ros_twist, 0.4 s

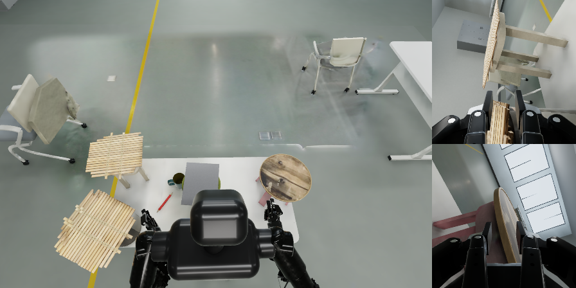R 245 -323 258, 100 1 -6, 6 -39 92, 33. L 196 355 272, 85 49 -17, -3 -27 -96, 28. Camera -95 5 1431, 52 -3 -85, -2 -100 2

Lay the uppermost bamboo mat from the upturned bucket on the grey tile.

right_twist: {linear: {x: -0.062, y: -0.135, z: 0.000}, angular: {x: -0.27, y: 0.05, z: -0.13}}
right_gripper: {position: 0.032}
left_twist: {linear: {x: -0.127, y: 0.064, z: 0.036}, angular: {x: 0.21, y: 0.21, z: 0.27}}
left_gripper: {position: 0.028}
